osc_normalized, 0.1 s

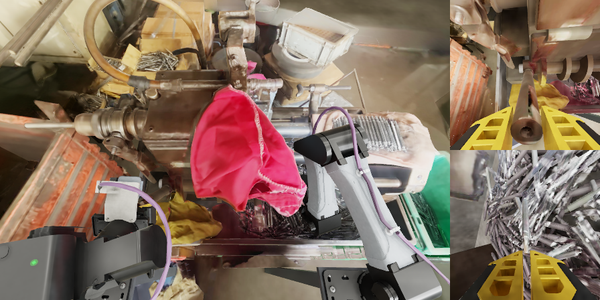R 312 -227 -220, 70 9 -71, -60 -45 -66, 4. L 149 191 82, 67 3 -74, -2 -100 -6, 26. Camera 48 1 539, 48 1 -88, 1 -100 -1

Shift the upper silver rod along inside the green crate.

[-0.009, 0.030, -0.002, -0.027, -0.003, 0.092, 1.00, 0.000, 0.000, 0.000, 0.000, 0.000, 0.000, 1.00]
